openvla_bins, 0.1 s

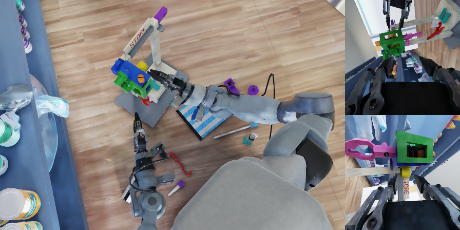R -74 -149 1172, -87 -40 -28, 31 -2 -95, 44. L -126 13 1151, -20 -92 34, -17 37 91, 70. Camera 1433, 0 -27 -96

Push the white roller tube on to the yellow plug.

132 130 129 128 128 128 114 124 138 135 122 135 123 177
